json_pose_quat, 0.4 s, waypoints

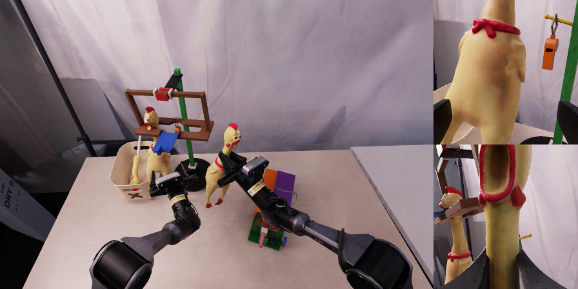R 407 19 371, 77 59 25, 63 -75 -18, 18. L 446 218 254, 93 36 1, 36 -93 2, 99. Camera -63 51 894, 70 -1 -71, -3 -100 -2
{"right": {"position": [0.407, 0.019, 0.371], "rotation": [0.321, -0.595, -0.141, -0.723], "gripper": 0.018}, "left": {"position": [0.446, 0.218, 0.254], "rotation": [0.123, -0.691, -0.136, -0.699], "gripper": 0.099}}

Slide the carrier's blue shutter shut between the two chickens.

{"right": {"rotation": [0.322, -0.595, -0.141, -0.723], "gripper": 0.000}, "left": {"position": [0.429, 0.214, 0.253], "rotation": [0.122, -0.695, -0.138, -0.696]}}
